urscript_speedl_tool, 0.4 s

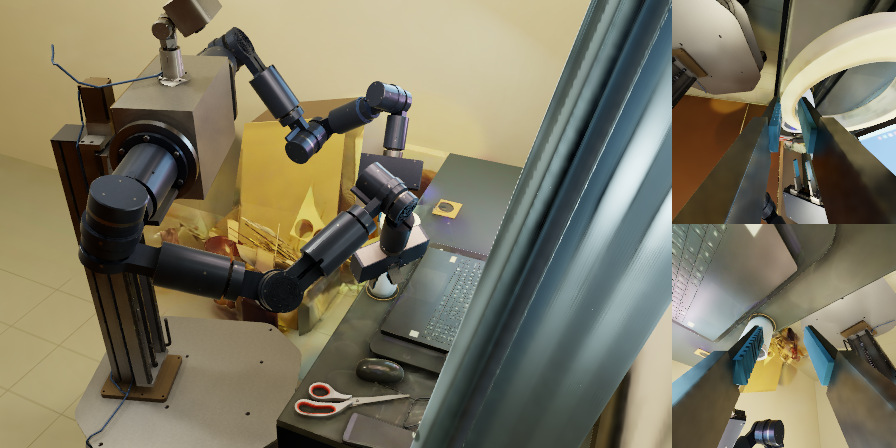R 102 967 1191, -8 91 41, -89 12 -44, 39. L 124 988 1472, -14 84 -52, 97 1 -25, 15. Camera 1131, 0 56 83, 100 0 0

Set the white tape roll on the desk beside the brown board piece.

speedl(in_tool([0.185, 0.147, -0.007, -0.50, 0.14, -1.27]), a=5) # right
rq_move(151) # right
speedl(in_tool([0.205, 0.097, -0.076, -0.21, -0.01, -0.34]), a=5) # left
rq_move(255) # left
